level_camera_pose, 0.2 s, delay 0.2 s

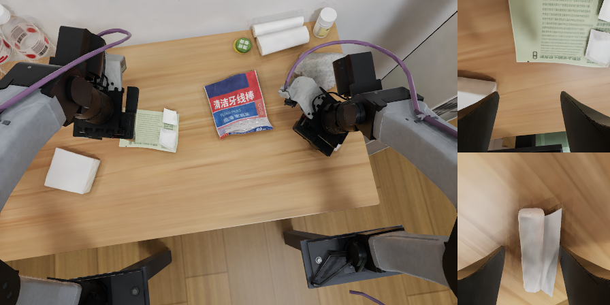R 208 689 191, -28 94 17, 54 1 84, 59. L -236 626 175, 1 99 16, 100 0 -6, 67. Camera 707, 0 98 21, 100 0 0
R552672298472594517554501584059 L441657294501599516600500494067

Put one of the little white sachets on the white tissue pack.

R552668298472594517555501584060 L461662296501599516600500495066
